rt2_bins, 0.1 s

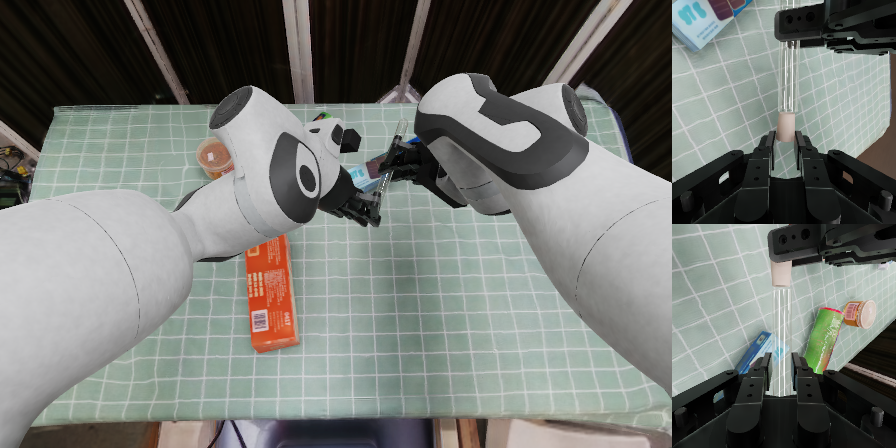R 600 -106 173, 17 55 -82, 24 78 57, 19. L 505 -60 173, -8 -57 -82, -23 -79 57, 18. Camera 233 2 844, 36 -1 -93, 2 -100 2

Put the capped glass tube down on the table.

0 128 128 128 128 128 128 255 130 127 128 128 128 128 255
